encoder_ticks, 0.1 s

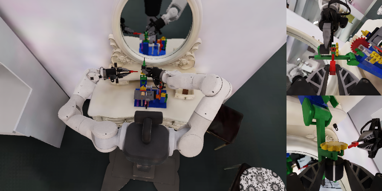R joints 43 -67 -65 -105 -30 19 -21, 521 35 288, 53 78 -33, -66 63 41, 35. L joints 34 -29 -30 -78 -27 -52 -41, 500 148 268, 24 -96 -12, -52 -2 -86, 11. Camera -199 12 1242, 47 2 -88, 6 -100 1
2532,1286,1308,853,1708,2269,1806,35,2439,1720,1711,1165,1735,1456,1579,11

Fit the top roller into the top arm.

2532,1286,1308,853,1708,2268,1806,0,2439,1718,1711,1161,1739,1461,1583,0
